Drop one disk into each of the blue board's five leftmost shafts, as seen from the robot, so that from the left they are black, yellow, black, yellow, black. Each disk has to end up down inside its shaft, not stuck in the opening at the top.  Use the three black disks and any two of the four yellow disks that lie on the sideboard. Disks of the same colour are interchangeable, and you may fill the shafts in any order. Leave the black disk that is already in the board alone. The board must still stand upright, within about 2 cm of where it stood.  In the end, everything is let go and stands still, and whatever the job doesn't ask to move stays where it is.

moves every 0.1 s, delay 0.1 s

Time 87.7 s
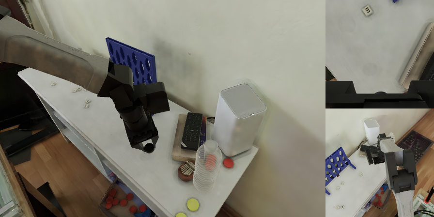C543 R483626342510595531595482526027

R492438554524516494500
R491438554525516495500
R489438554525515496500
R487439553525515497500
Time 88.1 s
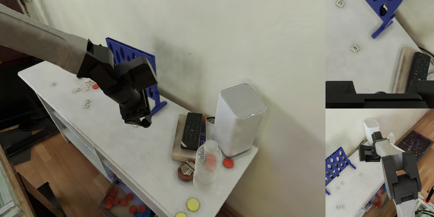C543 R481614358522584549596471507027

R486439552525515498500
R485439551525515499500
R484440550526514500500
R483440549526514501500
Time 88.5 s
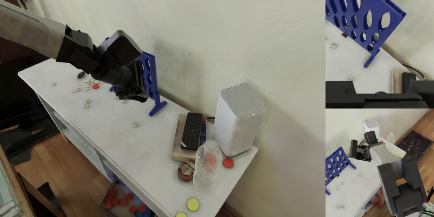C543 R478602374534569564593467487027

R482442547526514501500
R482443545525514502500
R481445543525513502500
R483447541525513502500
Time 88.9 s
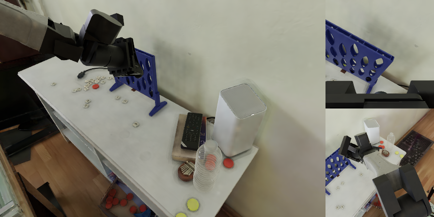C543 R475589390543550575590469468027

R486451538525514502500
R488455536525514503500
R491465524518512504500
R493470523518511504500
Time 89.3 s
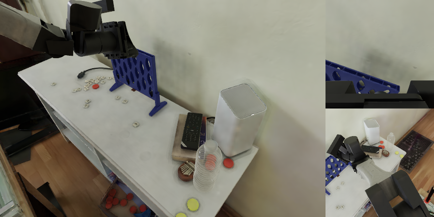C543 R471580404550531581586478454027

R497470526520512501500
R499474530522512500500
R497490529520511503500
R499505518513509507500
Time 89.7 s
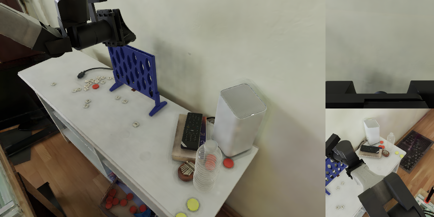C543 R470570414557510582582485445027

R501514511511510508500
R503508510513510505500
R502502508511508503500
R501507505507506505500
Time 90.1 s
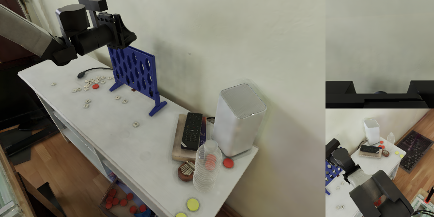C543 R470573419562501578578495438027

R501507501504504504500
R502506500503504502500
R501506501502503501500
R501503501502503501500
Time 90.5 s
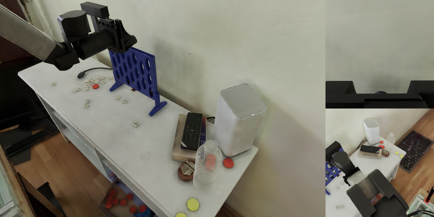C543 R470577420564500577577498436027

R500503501501502501500
R500503501
R500503502
R500502501
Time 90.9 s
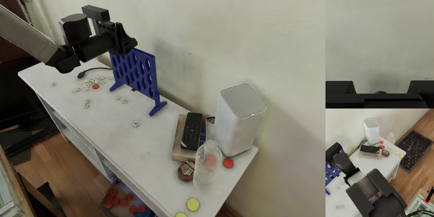C543 R470579420564500577577499436027

hold
R500497501
R500496502
R500496502
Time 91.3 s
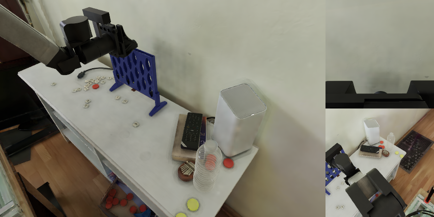C543 R470580420564501577577499436027

R500496502
R500496502
R501497501
R501497500
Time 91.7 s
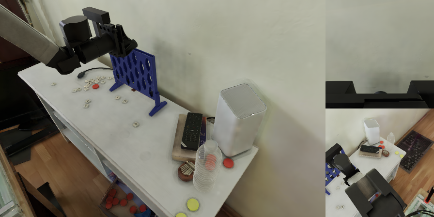C543 R470580420565501576576500435027

R501497500
R501497500
R500497500
R500497501
R500497500
R500497500
R500497500
R500497500
R500497500
R500497501
R500497500
R500498500
R500498501
R500497500
R500498500
R500498500
R500501501
R501504501500500501500
R501507501
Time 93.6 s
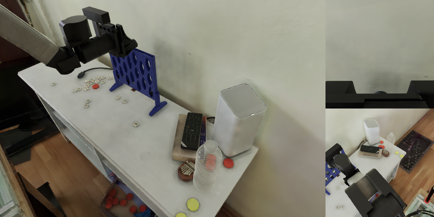C543 R470580420566500576576500434027

R500511501499500502500
R500511501
R500510501
R501510501
R501511501
R501510501
R500511501
R500510501
R500508501
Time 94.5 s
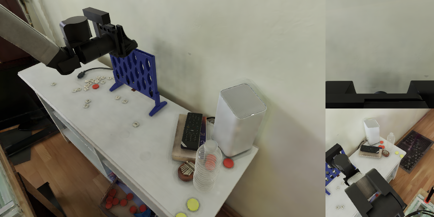C543 R470581420566501576576500434027

R501503500
hold
hold
hold
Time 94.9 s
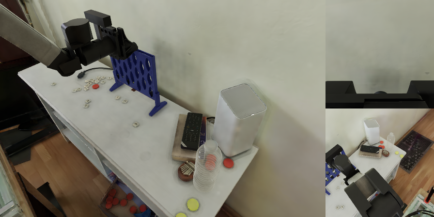C543 R470583420565502576576501434027

R501499500500500500515
R501499500500500500515
R501499500500500500510
hold
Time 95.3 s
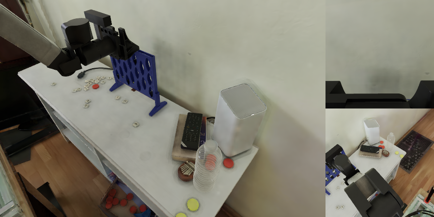C543 R470582420565502576576501434042

hold
hold
hold
R500496500
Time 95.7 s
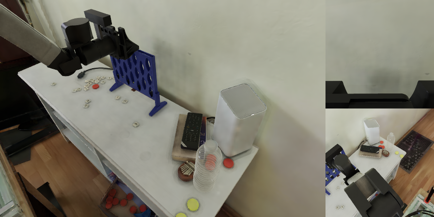C543 R470582420565502576576501434041

R499491500501500499500
R499483497502500497500
R498476495503500496500
R494471490504500495500
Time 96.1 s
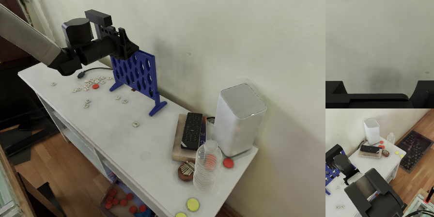C543 R470583420565503576576501434041

R489465486505500494500
R480465477504500495500
R474470469503500496500
R473476465502500497500
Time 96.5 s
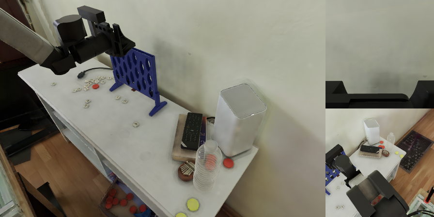C543 R466577417566499575575500434041

R475481468
R477484474
R480485479
R484486483
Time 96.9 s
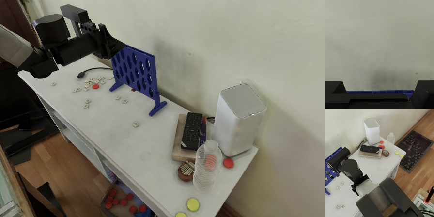C543 R460574408566499575575500434041

R486487485
R487488486
R487488486
R488488487
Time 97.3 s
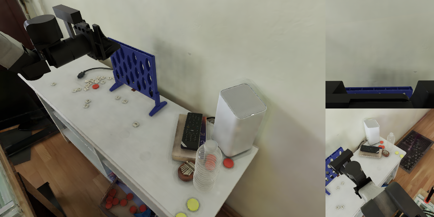C543 R457573405566499575575500434041

R488488487
R488488487
R489489488
R491489490
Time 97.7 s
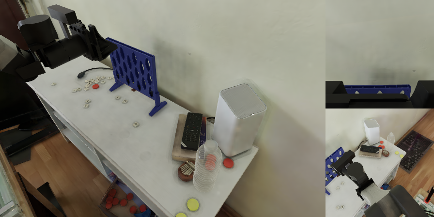C543 R455572403566498575575500434041

R492491492
R493492493
R493492494
R493491494
R493491493
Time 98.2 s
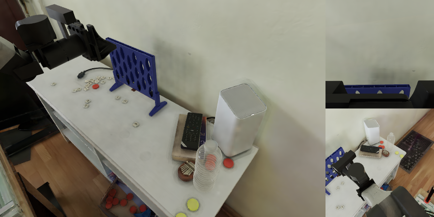C543 R455572402566498575575500434041

R495492495
R497495497
hold
hold
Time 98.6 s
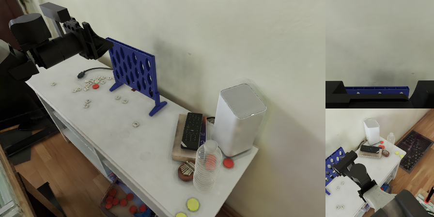C543 R453569401566496575575499434041

hold
hold
hold
hold
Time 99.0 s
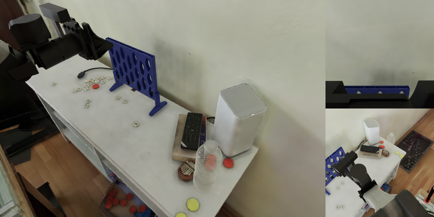C543 R453570401565496576576500435041

hold
hold
hold
hold
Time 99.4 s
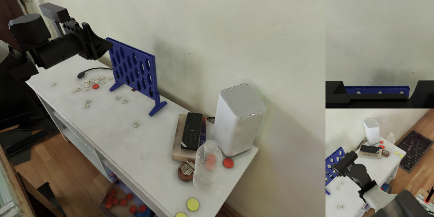C543 R453569401565496576576500435041

hold
hold
hold
hold
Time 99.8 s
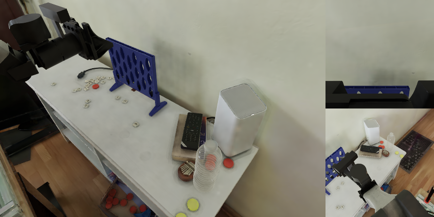C543 R453569401565496576576500435041

done
